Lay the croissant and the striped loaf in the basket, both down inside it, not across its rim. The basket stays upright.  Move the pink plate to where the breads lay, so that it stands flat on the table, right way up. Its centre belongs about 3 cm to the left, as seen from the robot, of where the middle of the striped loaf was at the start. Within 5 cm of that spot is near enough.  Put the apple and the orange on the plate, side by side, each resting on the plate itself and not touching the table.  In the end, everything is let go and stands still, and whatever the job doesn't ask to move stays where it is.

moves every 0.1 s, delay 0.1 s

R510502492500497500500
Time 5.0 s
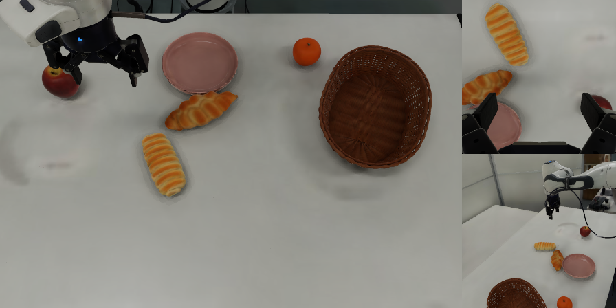C566 R448630340493600500400493498089e475565457

R520503483500494499500
R529510475500491499500
R532515469500489498500
R529524469500489498500
R524531469500488498500
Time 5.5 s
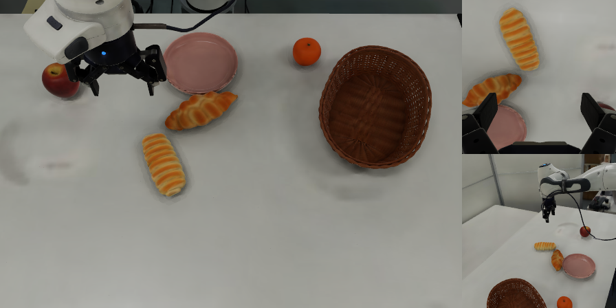C566 R458634334494600500401494490089e476567453

R518537474500488498500
R514540477500488497500
R510542482500488497500
R508544486500488497500
R506545491499488496500
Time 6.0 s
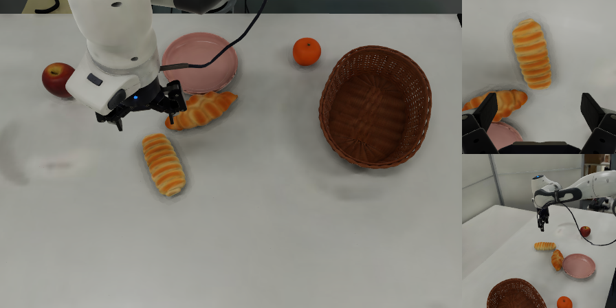C566 R463650328495600501403495476089e477572447

R505545495499488496500
R503531498499491497500
R501528500499491497500
R501524500499492497500
R501524500499492497500
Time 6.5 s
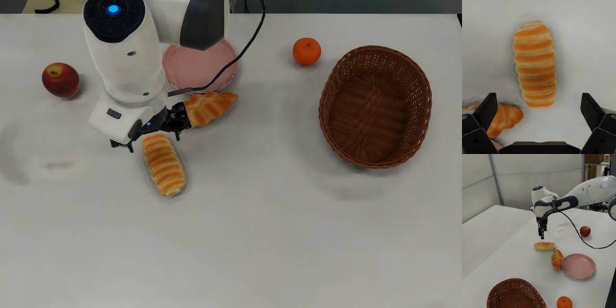C566 R464664327496600501406497466089e476574443

R501519500499494497500
R502517499499494497500
R502514499499495497500
R502512498499495497500
R501511498499496497500
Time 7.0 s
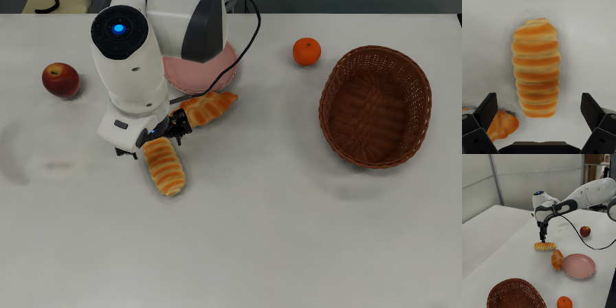C566 R464671327497600501408497461089e476576442

R501510498499496497500
R501510499499496497500
R502510499499496497500
R502508499499497497500
R502505498499497497500
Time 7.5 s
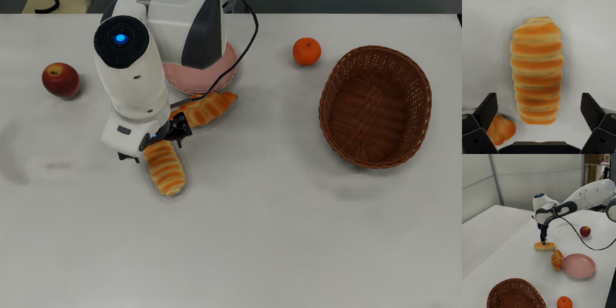C566 R464675327497600501409498458089e475576442

R502503498499498497500
R501501498499498497500
R501500498499498497500
R501500498499498497500
R501500498499498497500
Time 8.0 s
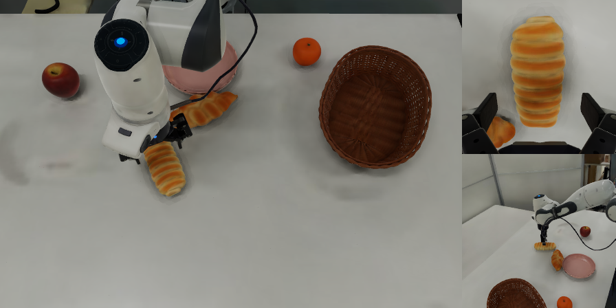C566 R464676327498600501409499458089e475577441

R502500498
R502500498
R502500498
R502500498
R501500498
hold
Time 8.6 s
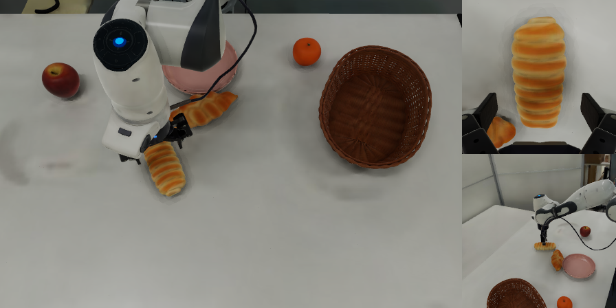C566 R464676327499600501410500457089e475577441

hold
hold
hold
hold
hold
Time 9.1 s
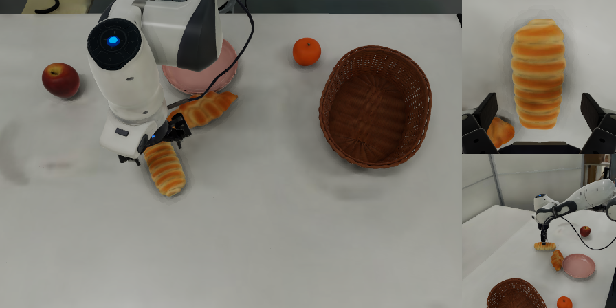C566 R464676327501600500410501456089e474577441

R500513500
R499526499500498501500
R499533500
R498535500
R498530500
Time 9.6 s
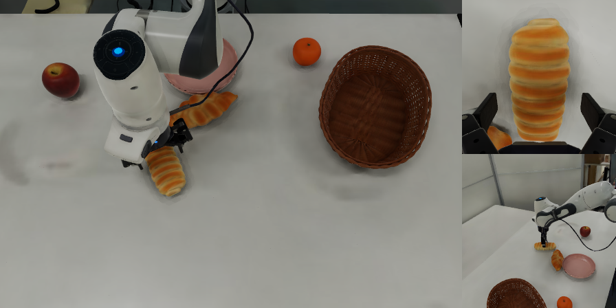C566 R464684326501600500411501455089e474579440

R498525500
R498515500
R498507501
R498501501500499501460
R498498501500499501460
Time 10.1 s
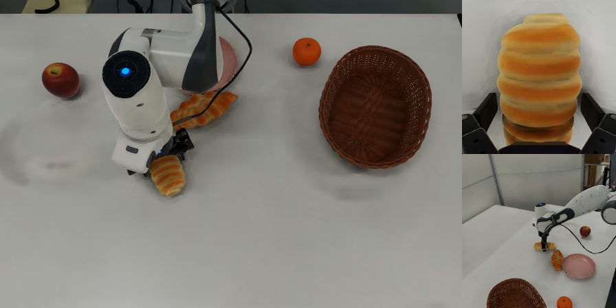C566 R464690326501600500411501455082e474581437

R498498501500499501460
R498498502500499501460
R499499503501499501460
R499501504501500501460
R499501504501500501460
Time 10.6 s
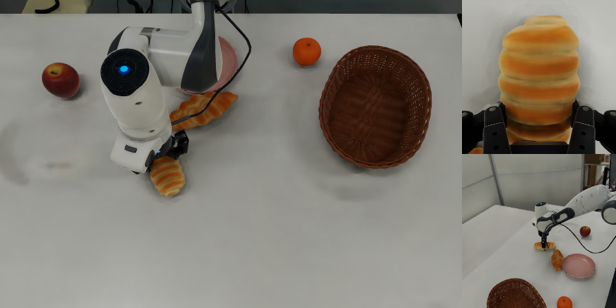C566 R464689325501600499411500454057e474581438

R499501504501500501460
R499501504
R499501504
R499501504
R499501504
R499492504
R499482504
R499471504
R499461504
R499455503
R499454502
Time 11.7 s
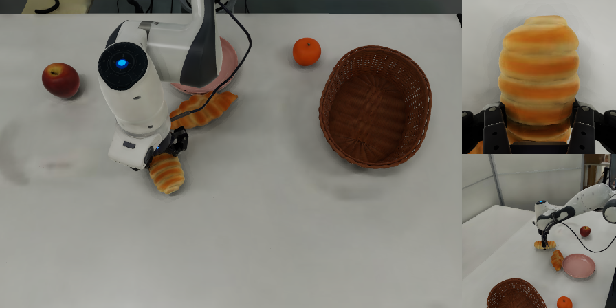C566 R464684326501600500411500454057e474579439

R500465501
R500476500
R500486500
R500491499
R500492499
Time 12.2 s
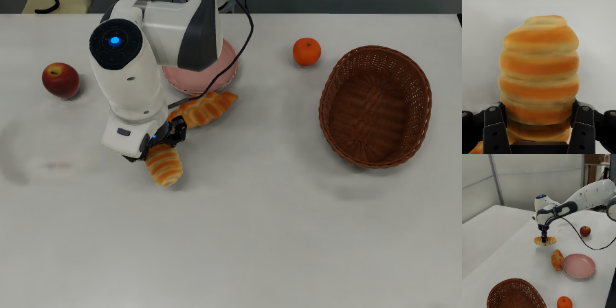C566 R464677327501600500411500454057e474576442

R500492499
R500492498
R500492498
R500492498
R500492498
R500492498
R500492498
R499494498
R499496499
R499498500
hold
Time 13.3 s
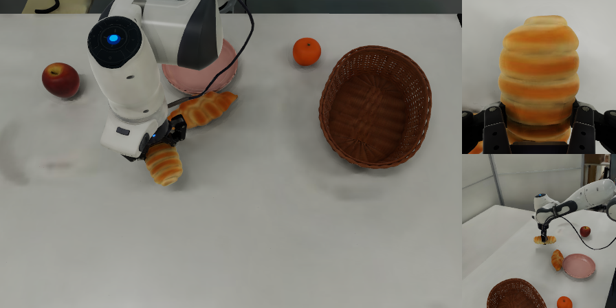C566 R464675327500600500411500454057e474576442

hold
hold
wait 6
R506489502
R511478504
R523474508
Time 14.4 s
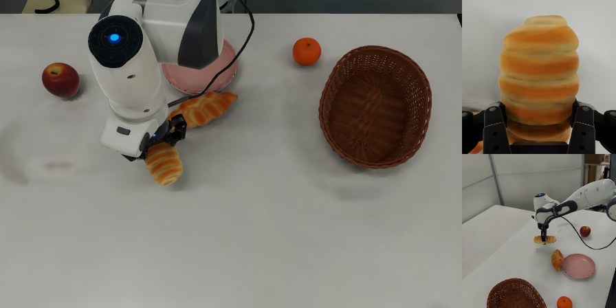C566 R465673327500600500411500454057e475575443

R533474511500502500490
R540480515
R544488518
R544495521
R543498522500502500490
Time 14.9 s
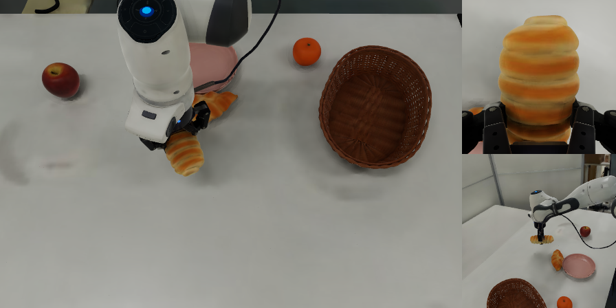C566 R479665330500600500411500454057e479572447

R542500523
R541501522
R541501521499503500490
R542502520498503500490
R542502519498502500490
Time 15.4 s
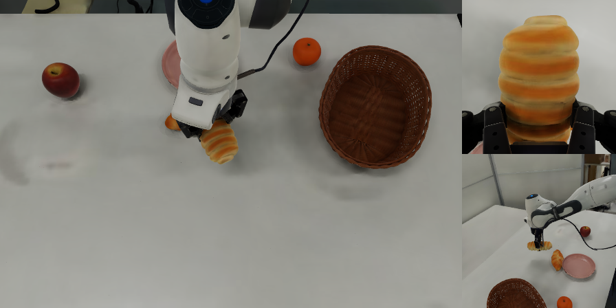C566 R496664337500600502410501456057e483568451

R542503519498502500490
R542503518498502500490
R542503517497502500490
R541503517497502500490
R541503517497502500490
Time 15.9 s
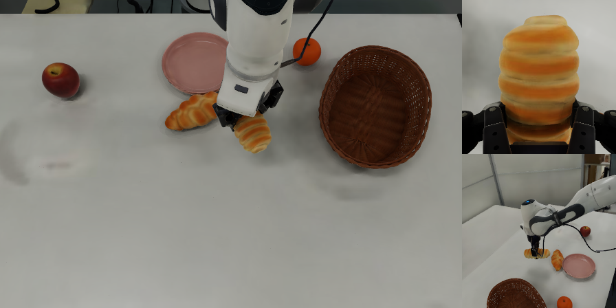C566 R514664343500600502410501457057e488566454

R541503517498502500490
R541503517498502500490
R542503516498503500490
R542503516498503499490
R542502516498502499490
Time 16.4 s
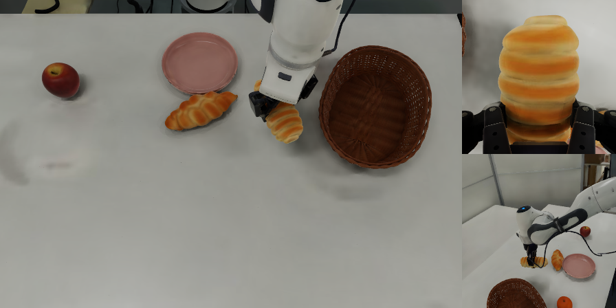C566 R531664349499600502409500459057e492566456

R541502516497502499490
R541502515497502500490
R541503515498502500490
R542503515498502499490
R542503514498502499490
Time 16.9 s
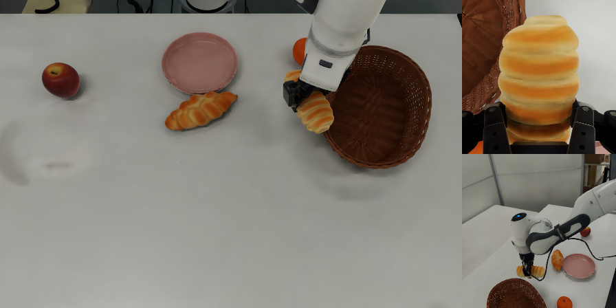C566 R547664355499600502409500460057e496566458

R542504513498503499490
R543504512498503499490
R545504510498502499490
R546504509
R547505507499502499490
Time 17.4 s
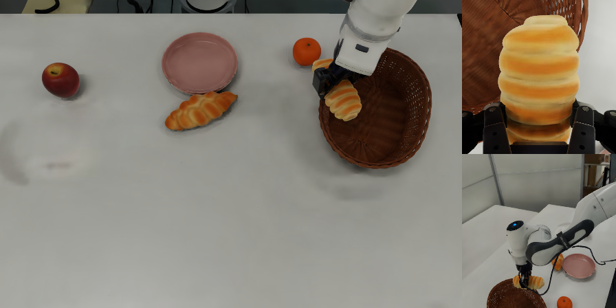C566 R563663363499600501408500461057e500566459

R548507506
R548510506
R548512506500502499490
R547515507
R546517507500503500490
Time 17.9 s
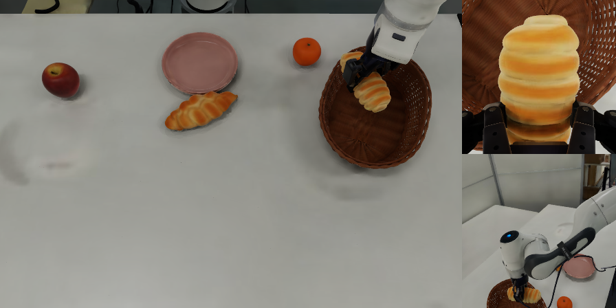C566 R580664368500600500407500462057e505568458

R545522506
R543527506
R536534503
R529538500501502499490
R522535496
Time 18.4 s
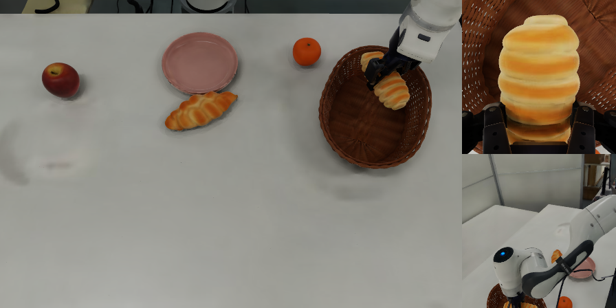C566 R593672374498600500407498463057e511573455

R515532493500502498490
R511527492499502498490
R509524493
R508520494
R507518495
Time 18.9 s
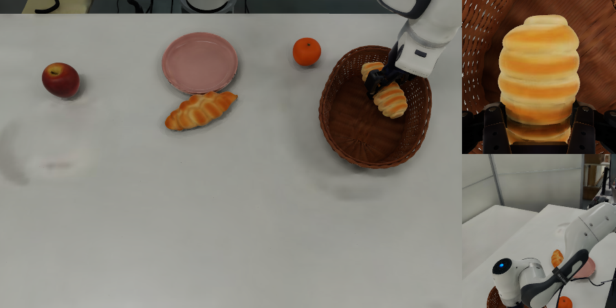C566 R595680373498600501407499465057e514576452

R506517495
R505516495
R505517496
R505517496
R504515496
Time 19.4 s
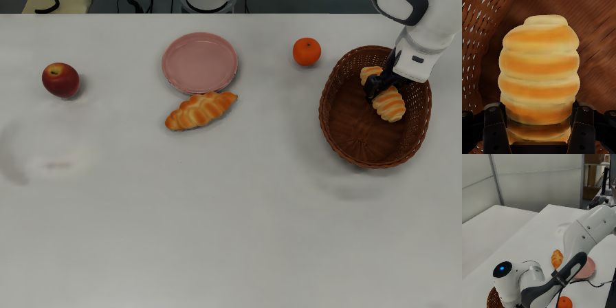C566 R596684373499600501406499465057e515578451

R504513496
R504510497
R504509497499501498521
R503508497499501498521
R503508497499501498521
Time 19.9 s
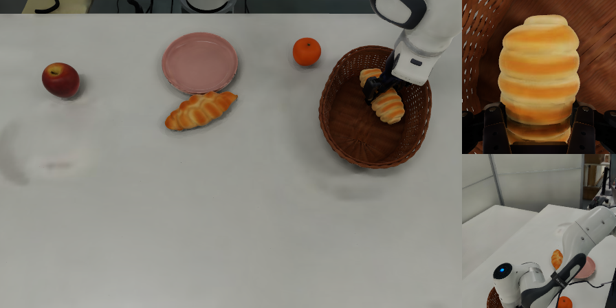C566 R596685373499600501406499465065e515578450

R503508497499501498514
R503508497
R503508497
R502508498
R500506499
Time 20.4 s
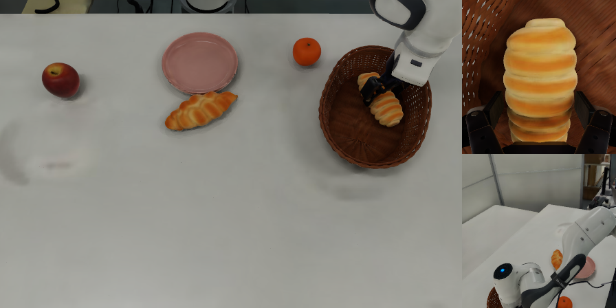C566 R597686372500600500406500465078e515579450

R500504500
R499503500
R499502500
R499502500
R499502500
R499502500
R499502500
R499502500
hold
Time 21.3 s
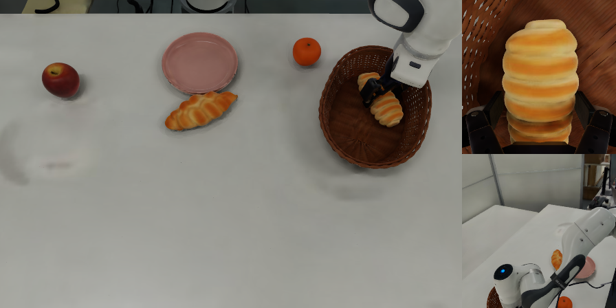C566 R597687372500600500406500465078e515579450

hold
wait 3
R501487501
R501474501
R497460501500504500500
R494450502501508501500
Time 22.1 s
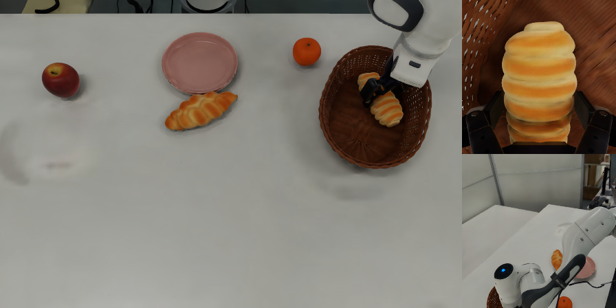C566 R597682371501600499406501467078e514577451

R481450502502512501500
R471455502502514501500
R460466501502515501500
R452475502502515501500
R448483504502515501500
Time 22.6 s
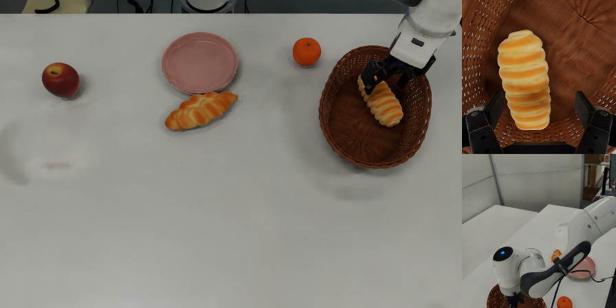C566 R589669368501600498402501482078e510572455

R446487506503515501500
R447490507502515501500
R448492506502515500500
R449494506501515500500
R450495505501515499500
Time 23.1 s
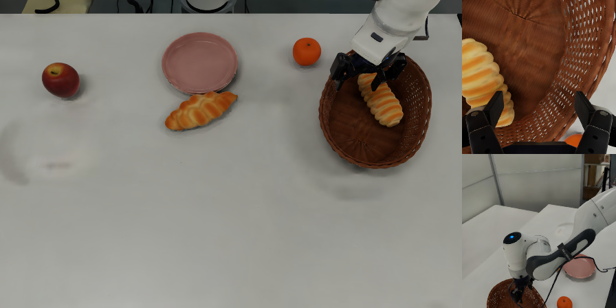C566 R570667367500600500400500502078e503566460

R450496505500515499500
R451496504500515499500
R451496504500515499500
R452496504500515499500
R452496504500515499511
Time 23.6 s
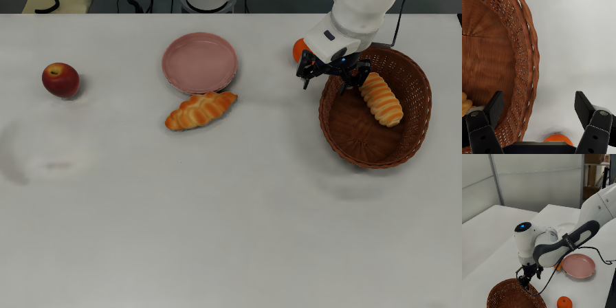C566 R551667365500600500402500521078e497562464

R453496504500515499511
R453496503500515499509
R453495503500515499500
R454495503500515499500
R454496502500515499500
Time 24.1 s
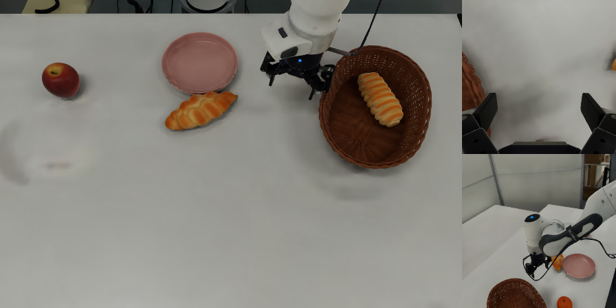C566 R531667363499600500409499542089e491559468

R455496502500515499500
R455496502500515499500
R455496501500515499500
R455496501500515499500
R455496501500515499500
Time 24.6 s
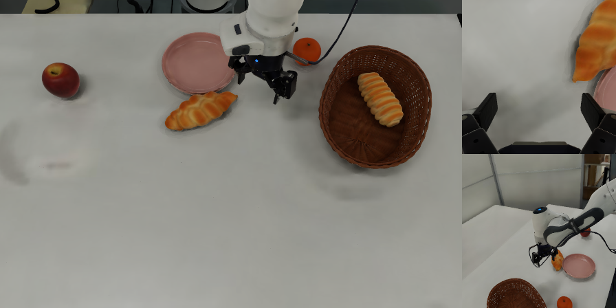C566 R512667361499600500419499559089e487558470

R456497501500515499500
R456498500499515499500
R457499500499515499500
R457501500500515499500
R458502500500514499500
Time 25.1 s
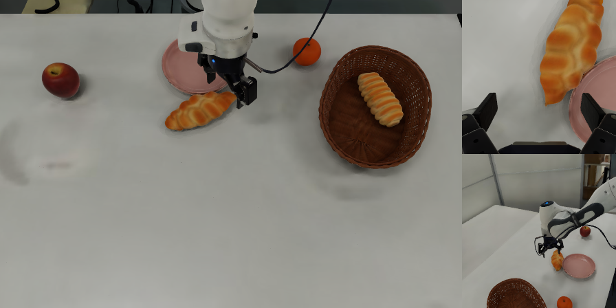C566 R496667360499600500431499572089e484558471

R471501500500510499500
R476504500500509499500
R480506499500509499500
R481508499500508499500
R484507498500506499500
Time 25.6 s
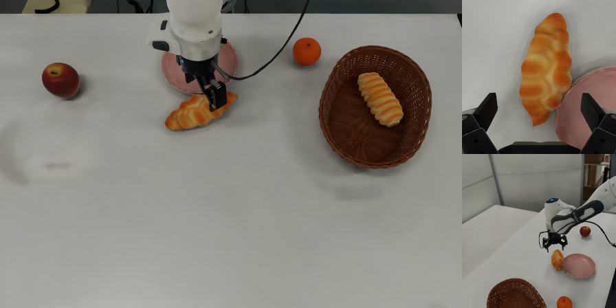C566 R484669360499600500441500581089e482558471

R488510498500506499500
R492512497500505499500
R495513497500504499500
R496512497500504499500
R496511497500504499500
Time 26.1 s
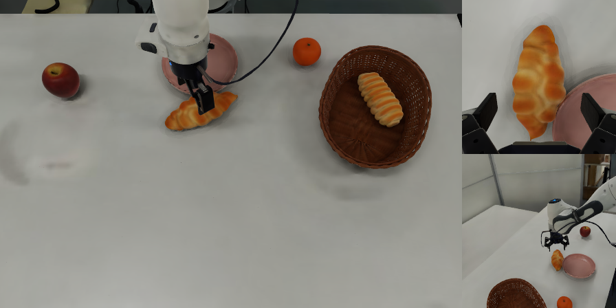C566 R480672360500600499446500584089e481558470

R496510497501503499500
R496510497501503499500
R497508497
R499506497
R500504497
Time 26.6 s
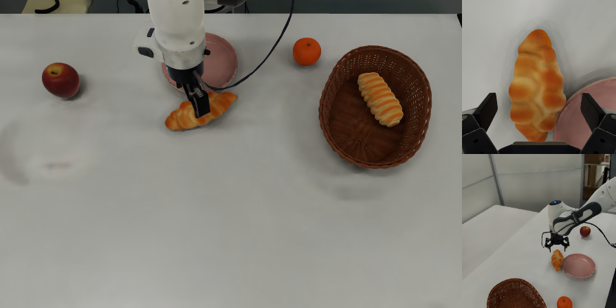C566 R479675360500600500449500586089e481559468

R501502497
R501502498
R501502498
R500501498
R500501498
R500501498
R500501497
R501501497
R501501497
R501501497
R501501497
R501513497500501500500
R501526496
R501532497
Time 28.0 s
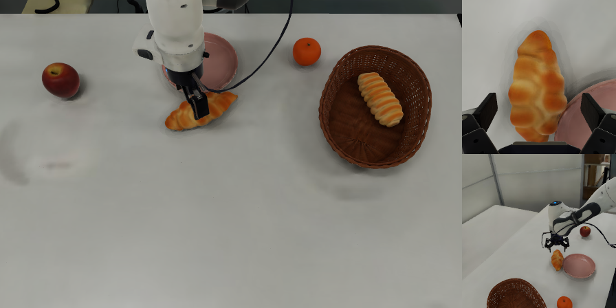C566 R479678359500600500450500587089e481560466

R501534499
R501530500
R501526500
R502516501
R502508501
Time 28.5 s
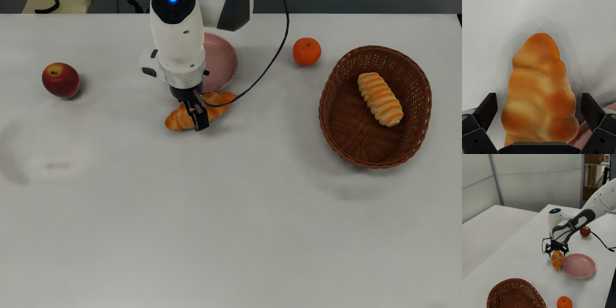C566 R478689358500600500451500587089e482562461

R502502501500500499460
R502499501500500499460
R502498501500500499460
R502498501500500500460
R502498502500499500460
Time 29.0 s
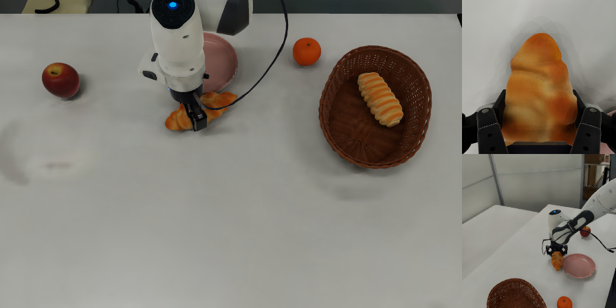C566 R478690358500600500451500587067e482563460

R502499502500499500460
R502499502500499500460
R502499502
R502499502
R502499502
R502499502
R501489502
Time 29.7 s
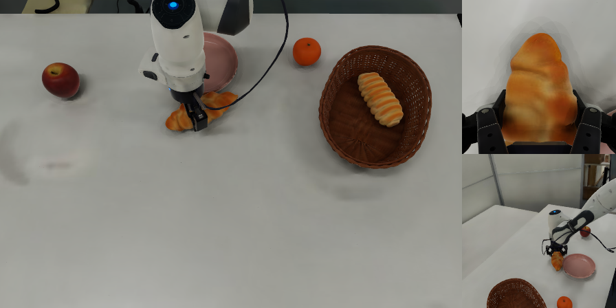C566 R479690358500600500451500587067e482562460

R500479502
R499469503
R499460504
R498457505
R498457505
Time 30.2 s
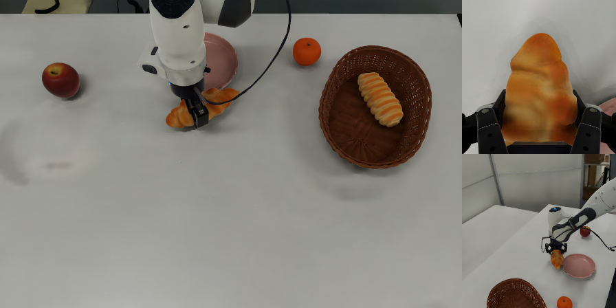C566 R480682358501600499451502587066e482561463

R497469505
R496480505
R496490504
R495494504
R495495504
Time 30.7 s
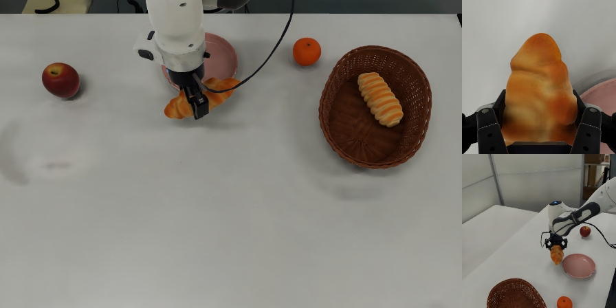C566 R480676358502600498451503587066e481559467

R495495503
R495495503
R495495503
R495495503
R495495503
R496495502
R497496501
R499497501
hold
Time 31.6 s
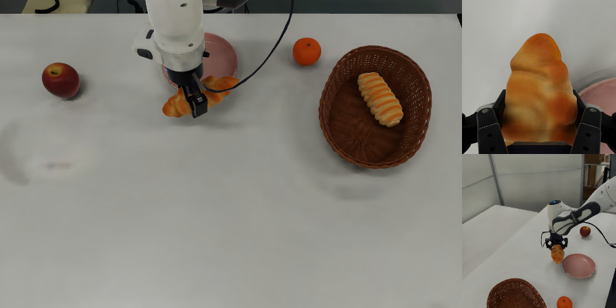C566 R479675359500600500450500587066e481559468

hold
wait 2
R504488500500497500490
R508476499500494500490
R519469498499490500490
R530466497499487499490
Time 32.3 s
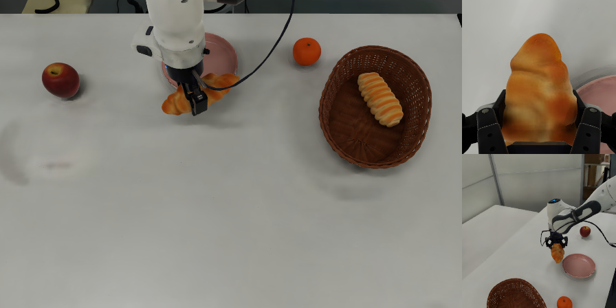C566 R481669358500600500447500585066e482558469

R539473496500485499490
R544480495500485499490
R546488494500485500490
R547493493500484500490
R547497493500484500490
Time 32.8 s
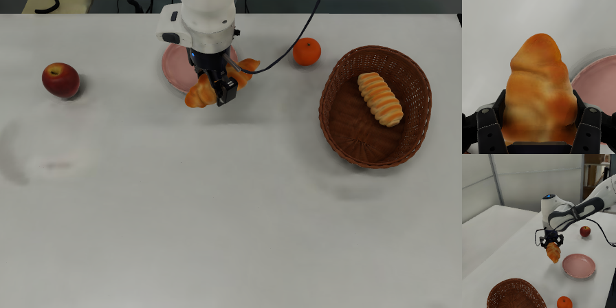C566 R496661358500600500436500577066e484558472

R547500491500484500490
R547503490501484500490
R547505488501485500490
R547507487501485500490
R548508486501484499490
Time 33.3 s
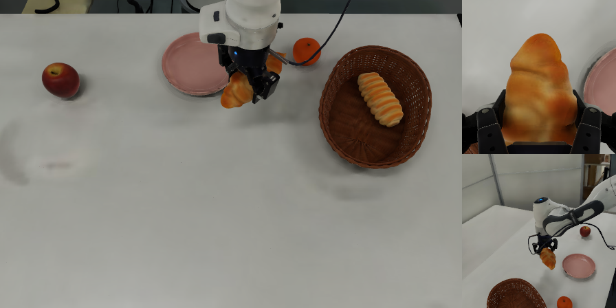C566 R513659357500600499425500566066e487558470

R548508486501484499490
R549507486501484499490
R550507486501484500490
R550507486501484500490
R551507486501484500490
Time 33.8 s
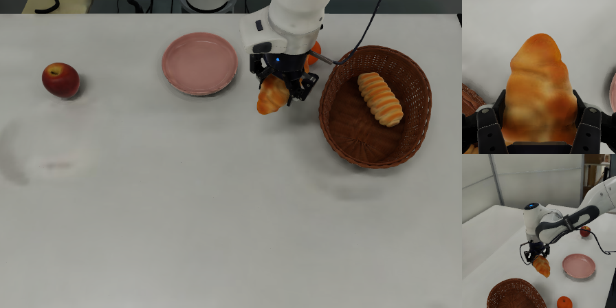C566 R530659355500600499415500553066e491561465

R551508486501484500490
R550508486501484499490
R551508486501484499490
R551509486501484499490
R551510486501484500490
